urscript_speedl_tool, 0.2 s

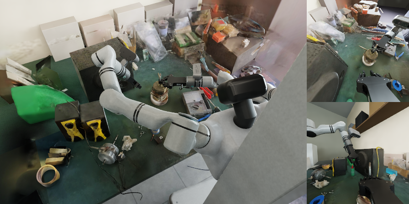R 41 871 836, -99 9 9, 9 0 100, 6. L -80 852 792, 36 87 35, 69 0 -72, 27. Camera 1015, 0 78 62, 100 0 0

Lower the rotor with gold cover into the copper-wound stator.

speedl(in_tool([-0.005, -0.004, -0.001, 0.01, 0.03, -0.05]), a=5) # right
rq_move(146) # right
speedl(in_tool([0.000, 0.000, 0.000, 0.00, 0.00, 0.00]), a=5) # left
rq_move(144) # left
